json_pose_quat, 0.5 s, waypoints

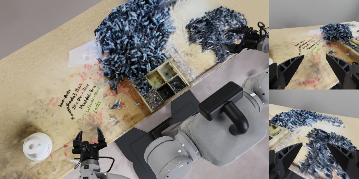R 257 -417 137, 75 30 -59, 37 -93 0, 80. L 260 405 144, 76 -33 -56, -37 -93 4, 80. Camera 111 250 1176, 18 -12 -98, -57 -82 -1
{"right": {"position": [0.257, -0.417, 0.137], "rotation": [0.085, -0.874, -0.170, -0.447], "gripper": 0.080}, "left": {"position": [0.260, 0.405, 0.144], "rotation": [0.107, 0.868, -0.158, 0.458], "gripper": 0.080}}

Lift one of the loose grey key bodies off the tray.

{"right": {"position": [0.280, -0.397, 0.138], "rotation": [0.084, -0.856, -0.260, -0.440]}}
